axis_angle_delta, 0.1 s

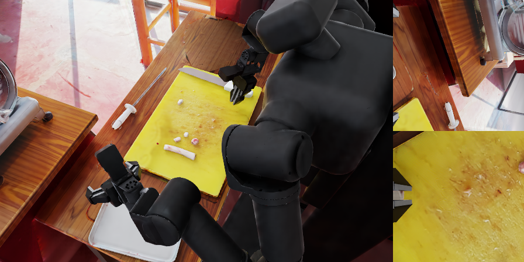R 260 -243 66, 12 25 -96, 91 -42 0, 12. L 364 327 234, 79 -21 -57, -28 -96 -3, 107. Camera -48 545 993, 31 -50 -81, -85 -53 1

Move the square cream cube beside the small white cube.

right position: 0.0 0.3 0.1; rotation: 0.78 -0.36 0.51 0.2; gripper: 1.1
